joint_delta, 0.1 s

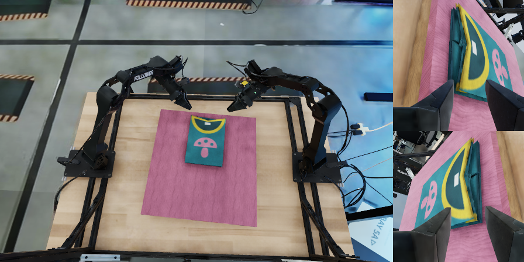R joints -55 112 76 -45 -65 -23, 218 -115 154, -46 78 -41, 65 -2 -76, 30. L joints 51 129 103 -68 65 36, 229 67 150, -59 -68 -43, -64 8 76, 28. Camera -304 27 1034, 43 0 -90, 2 -100 0

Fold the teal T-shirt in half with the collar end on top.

R490466490488521471501 L509446449547479494502
